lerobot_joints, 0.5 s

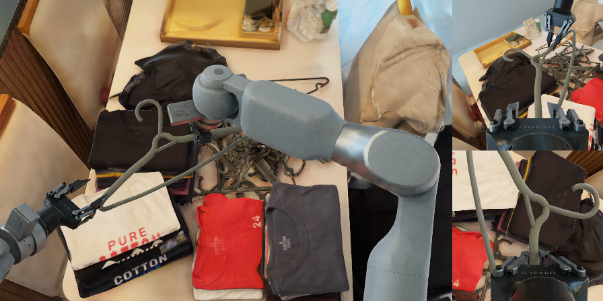R joints -136 -69 95 73 42 -37 -55, 632 -64 268, 27 16 -95, 96 1 27, 18. L joints 100 18 -53 -113 -78 16 18, 532 185 317, 57 -59 -58, -79 -57 -20, 52. Camera 98 -4 1227, 44 -12 -89, -26 -97 0
{"right_j1.pos": -135.5, "right_j2.pos": -68.7, "right_j3.pos": 94.6, "right_j4.pos": 72.9, "right_j5.pos": 42.1, "right_j6.pos": -37.4, "right_j7.pos": -54.9, "right_grip.pos": 18, "left_j1.pos": 100.2, "left_j2.pos": 18.3, "left_j3.pos": -53.4, "left_j4.pos": -113.0, "left_j5.pos": -77.9, "left_j6.pos": 16.5, "left_j7.pos": 18.2, "left_grip.pos": 51}

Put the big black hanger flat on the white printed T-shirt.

{"right_j1.pos": -132.4, "right_j2.pos": -72.2, "right_j3.pos": 91.6, "right_j4.pos": 73.1, "right_j5.pos": 47.7, "right_j6.pos": -37.6, "right_j7.pos": -52.2, "right_grip.pos": 0, "left_j1.pos": 104.9, "left_j2.pos": 24.8, "left_j3.pos": -56.9, "left_j4.pos": -108.7, "left_j5.pos": -79.6, "left_j6.pos": 14.2, "left_j7.pos": 21.4, "left_grip.pos": 46}
